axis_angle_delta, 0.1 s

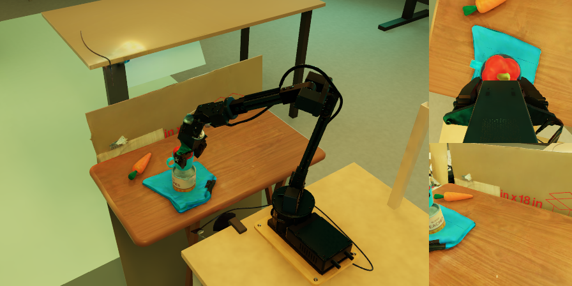R 236 137 117, 31 7 -95, 25 -97 1, 52. Camera -501 563 818, 65 -45 -61, -56 -83 0

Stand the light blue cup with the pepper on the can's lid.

position: 0.5 -0.4 -0.6; rotation: 0.41 -0.41 -0.82 1.1; gripper: 4.5
